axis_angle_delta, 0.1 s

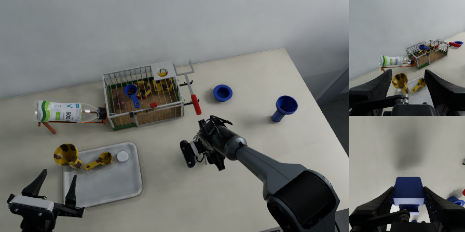R 332 -218 80, 16 -14 -98, 98 14 14, 60. L 279 208 246, 93 -28 -23, -34 -90 -27, 69. Camera 68 -40 864, 46 -10 -88, -21 -98 0

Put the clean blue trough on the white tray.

right position: 0.2 2.3 2.0; rotation: 0.57 -0.25 -0.78 8.7; gripper: 4.5
left position: -0.8 -2.2 -0.1; rotation: 0.55 -0.65 -0.53 7.0; gripper: 8.1
